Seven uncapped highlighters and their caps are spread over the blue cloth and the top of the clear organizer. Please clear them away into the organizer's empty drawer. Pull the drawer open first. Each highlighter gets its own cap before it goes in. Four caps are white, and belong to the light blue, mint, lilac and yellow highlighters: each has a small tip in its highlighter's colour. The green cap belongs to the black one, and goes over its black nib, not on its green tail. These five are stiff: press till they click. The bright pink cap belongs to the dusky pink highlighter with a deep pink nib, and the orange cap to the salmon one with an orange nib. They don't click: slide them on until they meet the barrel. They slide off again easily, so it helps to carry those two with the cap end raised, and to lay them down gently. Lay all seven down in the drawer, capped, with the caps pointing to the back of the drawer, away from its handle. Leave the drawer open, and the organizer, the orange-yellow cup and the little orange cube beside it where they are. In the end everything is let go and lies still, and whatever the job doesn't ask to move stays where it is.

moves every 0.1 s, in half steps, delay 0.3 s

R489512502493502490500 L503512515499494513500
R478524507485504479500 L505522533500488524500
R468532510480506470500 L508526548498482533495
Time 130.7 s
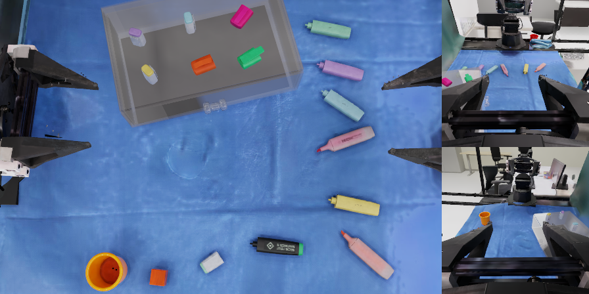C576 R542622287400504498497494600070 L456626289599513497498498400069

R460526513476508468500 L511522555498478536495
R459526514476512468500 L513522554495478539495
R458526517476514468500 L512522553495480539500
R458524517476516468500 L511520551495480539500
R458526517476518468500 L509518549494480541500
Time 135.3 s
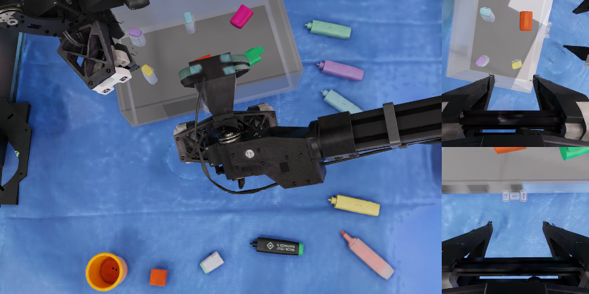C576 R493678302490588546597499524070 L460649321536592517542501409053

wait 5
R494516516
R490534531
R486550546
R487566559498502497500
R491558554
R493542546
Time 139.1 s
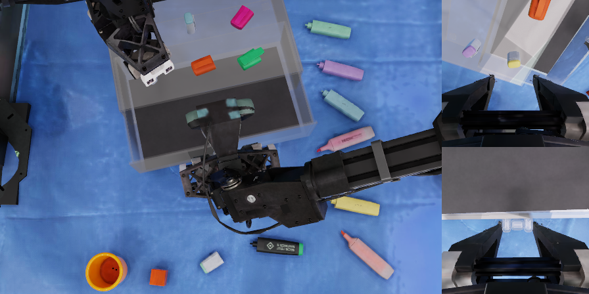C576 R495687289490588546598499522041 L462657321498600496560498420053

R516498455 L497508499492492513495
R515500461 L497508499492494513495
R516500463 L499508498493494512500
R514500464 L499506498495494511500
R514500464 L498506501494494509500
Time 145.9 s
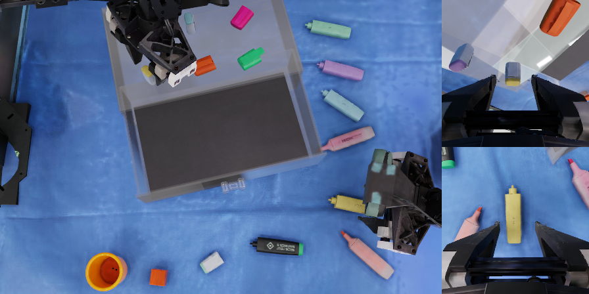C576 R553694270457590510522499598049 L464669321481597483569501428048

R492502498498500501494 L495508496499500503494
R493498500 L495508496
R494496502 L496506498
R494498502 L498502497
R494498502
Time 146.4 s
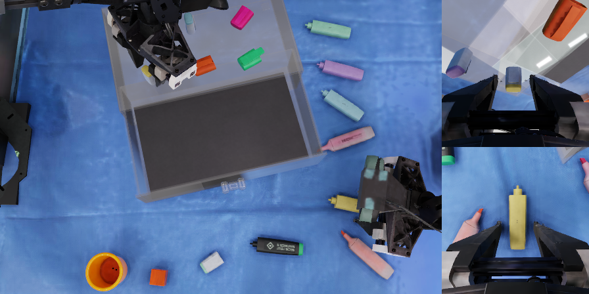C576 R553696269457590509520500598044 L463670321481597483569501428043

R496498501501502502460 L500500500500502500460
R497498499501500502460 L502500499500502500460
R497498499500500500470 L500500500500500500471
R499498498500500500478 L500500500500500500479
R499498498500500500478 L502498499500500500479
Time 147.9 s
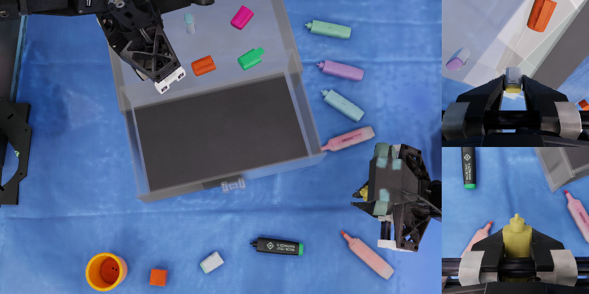C576 R546680272445583507514501599007 L466665319510599497563491423021

R449446525500502500494 L520496469520520458490
R446458527501502497494 L522496468520520455490
R444470528501500494494 L522496468518520456490
R443482527500500490494 L521496464518520456490
R443488527499500491494 L523496463518520456490
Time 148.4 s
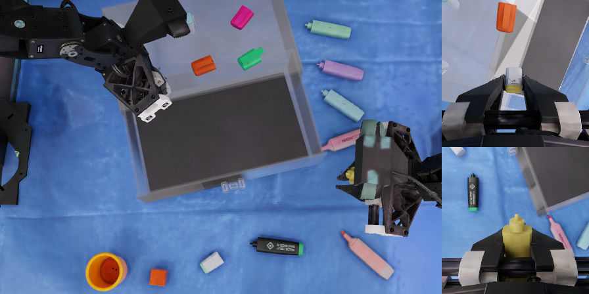C576 R536668277444583508511498599007 L469666312540591507548486413021

R443492527498498489494 L522496461518522456490
R442494528497498492494 L523496460518522456490
R442494528495498493494 L523496460517520457490
R442494528495496493494 L522498458517520457490
R442494528494494495494 L523500455517522457490
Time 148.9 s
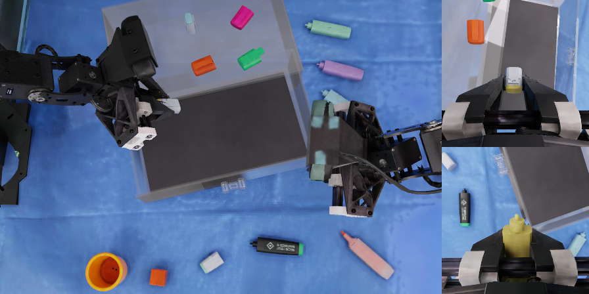C576 R525666283452587508508495600007 L474666304568573510529486405021

R440492526493494497494 L522502454516522460490
R458492517493496500494 L516502467511516473490
R462490509495496503494 L515504468512514475490
R462490504495496503494 L514506467512514475490
R461490503497496502494 L514504467512514475490
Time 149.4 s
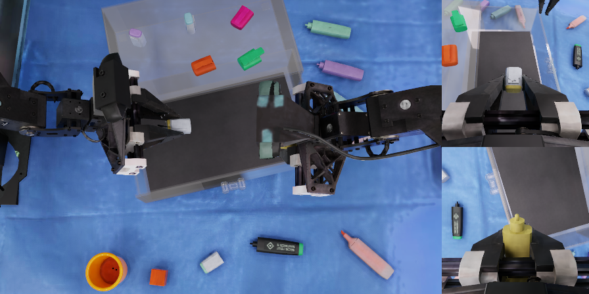C576 R515667289457590503503498600007 L478666296587549505511491401021

R473490504 L514502474508510480490
R486490500 L516502484506506484490
R490488500 L515502487504506488490
R491488501 L517502489505504489490
R491488501 L518500488505504489490
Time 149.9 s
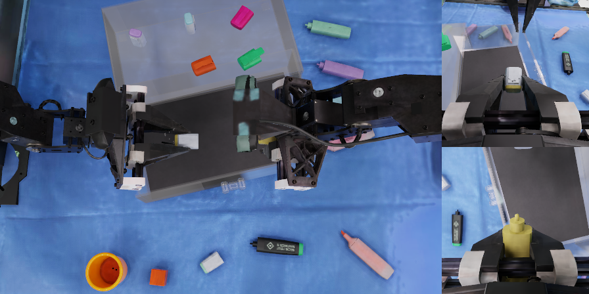C576 R510667289458591501500499600007 L481666291594534501503497400021

R491488501 L520498486504504488490
R493492500 L518496490503504491490
R497494499 L513496494503502493490
R498496501 L509494496
R498496501 L507494495
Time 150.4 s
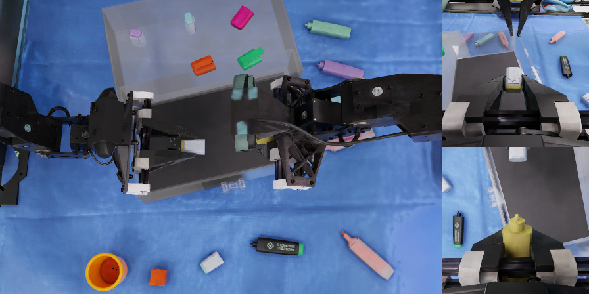C576 R509666289457590500500500600007 L484667289596528500500499400021

R498496501 L505496497
L507496495
L505496497
L503498498
hold
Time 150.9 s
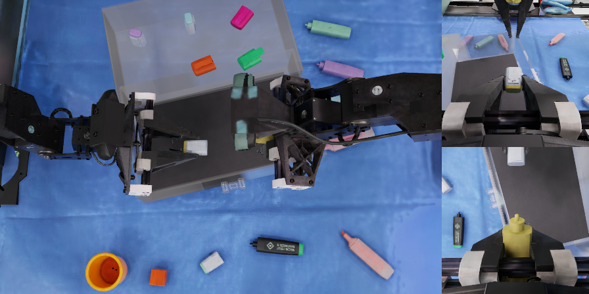C576 R509666290456590500500500600007 L485667289596527500500500400021

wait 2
R520500491499498498494
R542500483499496496494
R564502473498494494494
R577510467499494491494
R582514461499492488494
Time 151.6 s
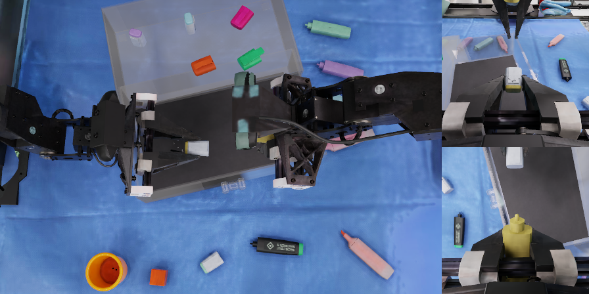C576 R510664289455590500500500600007 L485666288596527500500500400021

R582514461499490488494
R583520462501490487494
R584526464500490486494
R583538465500490483494
R580546468501490480494
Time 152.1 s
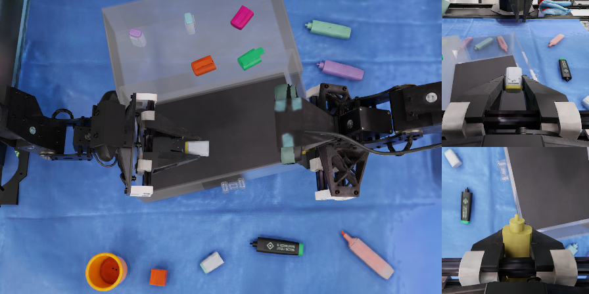C576 R525664284459591498495500600007 L485666288596527500500500400021

R575560471502492474494
R571568473501492470494
R564578476504492466494
R560586478506494462494
R558590482506494459494
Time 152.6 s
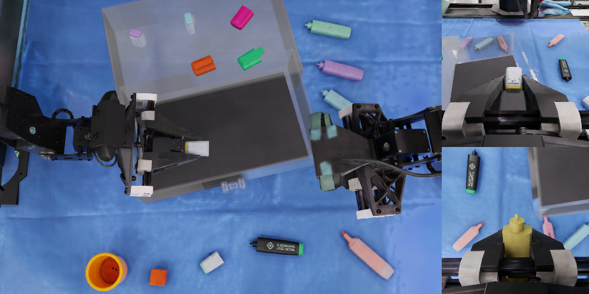C576 R539670278469595496489501599007 L485666288596527500500500400021

R555584484506494462494
R546564490506496469494
R540558492505496475494
R536556492504496478494
R534554494504496481494
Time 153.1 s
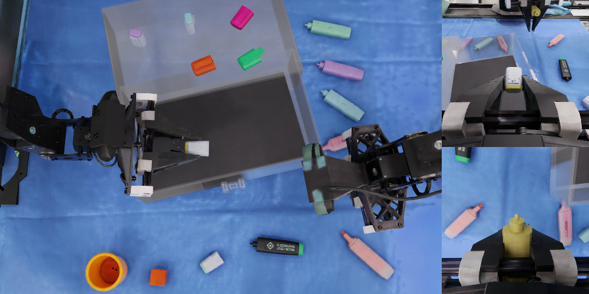C576 R547683275489599498485500599007 L485666288596527500500500400021

R532548493503496483494
R528538495503498486494
R528534498502498489494
R526534499502498489494
R524536500502498489494
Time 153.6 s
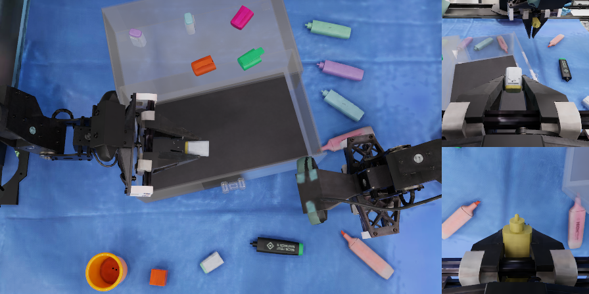C576 R549689274497600499483500599007 L485666288596527500500500400021

R523536499503500491494
R524536500503498491494
R526532499502498492494
R526526499502498492494
R526522499503498491494
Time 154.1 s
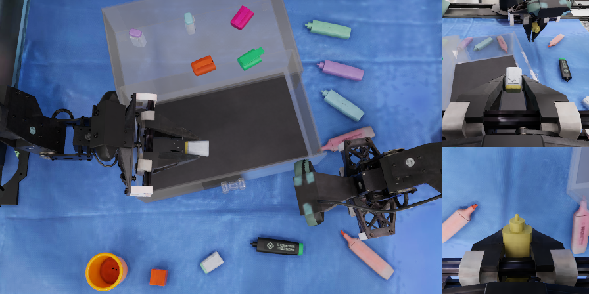C576 R549693274497600500484500599007 L485666288596527500500500400021

R526520499502498489514
R526518499502498489508
R524516500502500492505
R523516499502500492500
R520514501502500492500
